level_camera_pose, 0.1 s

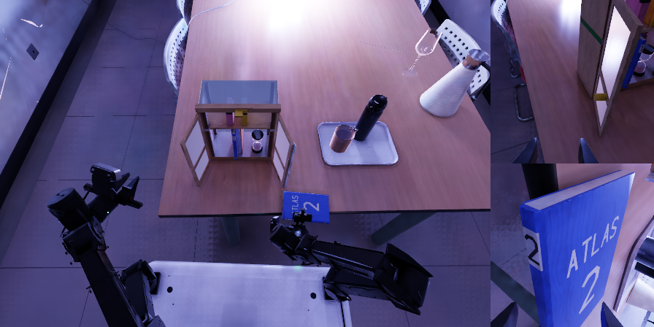R 186 934 314, 27 61 75, 6 -78 62, 55. L -336 668 349, 32 34 89, 94 1 -34, 27. Camera 962, -2 86 51, 100 2 0
R547734329527561575506422562055 L416667337532534589594501466027

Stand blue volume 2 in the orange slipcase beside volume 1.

R546734332525559577508420559056 L416667337532534589594501466028
